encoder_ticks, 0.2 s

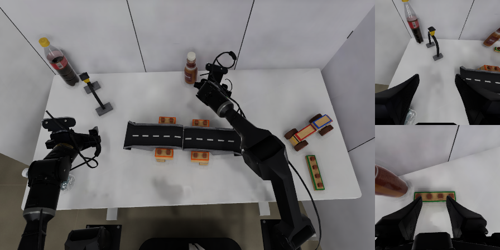R joints 31 134 -117 -39 55 67, 546 -110 60, 61 -21 -77, -34 -94 -1, 55. L joints 5 56 -45 2 33 -2, 302 334 192, 74 7 -66, 8 -100 -1, 79. Camera 2 13 852, 43 -1 -90, -2 -100 0
2397,3576,715,1604,2678,2806,55,2109,2687,1534,2068,2425,2021,79

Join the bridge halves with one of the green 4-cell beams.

2391,3589,715,1599,2665,2810,56,2110,2687,1544,2056,2426,2026,80
